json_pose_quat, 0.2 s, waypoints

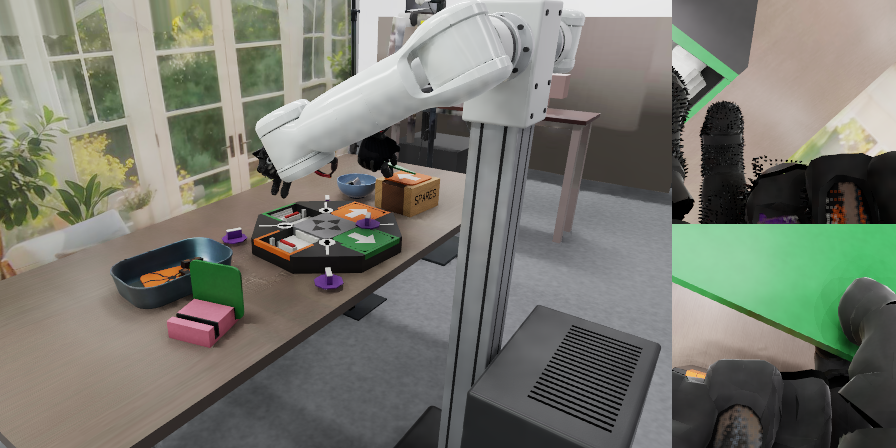R 383 -255 153, -37 -77 -52, -33 -42 85, 2, tips 3 -147 188, 8 -143 176, 0 -131 118, 8 -123 102, 20 -127 101. L 554 34 123, -1 -1 -100, 99 -11 -1, 19, tips -26 146 188, -11 161 180, -19 132 96, -3 134 89, 8 132 78. Camera -325 938 550, 56 -73 -38, -79 -61 0
{"right": {"position": [0.383, -0.255, 0.153], "rotation": [0.480, 0.839, -0.243, -0.084], "gripper": 0.002, "thumb": [0.003, -0.147, 0.188], "index": [0.008, -0.143, 0.176], "middle": [0.000, -0.131, 0.118], "ring": [0.008, -0.123, 0.102], "little": [0.020, -0.127, 0.101]}, "left": {"position": [0.554, 0.034, 0.123], "rotation": [0.001, -0.745, -0.667, 0.007], "gripper": 0.019, "thumb": [-0.026, 0.146, 0.188], "index": [-0.011, 0.161, 0.180], "middle": [-0.019, 0.132, 0.096], "ring": [-0.003, 0.134, 0.089], "little": [0.008, 0.132, 0.078]}}

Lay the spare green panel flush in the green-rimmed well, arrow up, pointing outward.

{"right": {"position": [0.385, -0.241, 0.173], "rotation": [0.337, 0.903, -0.249, -0.090], "gripper": 0.000, "thumb": [0.003, -0.148, 0.188]}, "left": {"position": [0.555, 0.035, 0.122], "rotation": [0.001, -0.745, -0.667, 0.005], "gripper": 0.020, "thumb": [-0.025, 0.146, 0.188]}}
